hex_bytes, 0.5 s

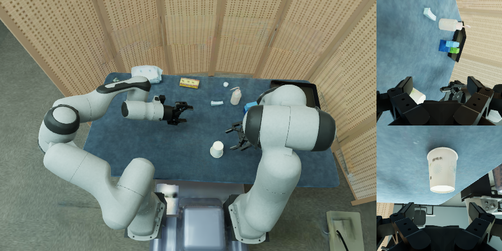R 210 1025 468, -83 53 -14, 17 1 -99, 85. L 2 971 587, 87 45 19, 39 -88 28, 85. Camera 1158, 0 88 47, 100 0 0

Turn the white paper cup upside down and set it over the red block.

7F17F27F48138087FD000800800800800800800000
